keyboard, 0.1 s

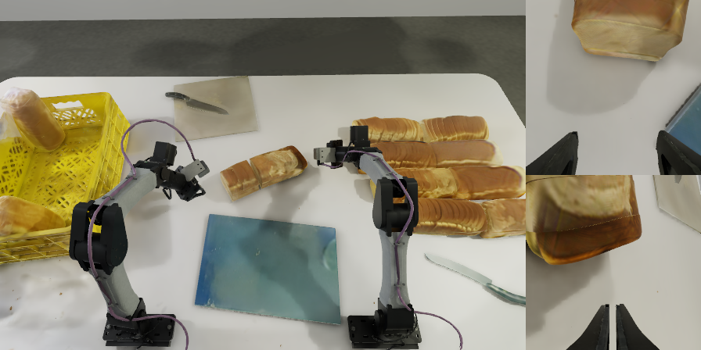R 197 926 686, -69 56 45, -5 -67 74, 4. L -238 892 522, 46 84 27, 57 -5 -82, 51. Camera 1002, -1 84 54, 100 2 0

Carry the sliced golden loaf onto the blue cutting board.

R> a3 f5 w5 i1 q1 L> d3 f4 w2 e1 x1
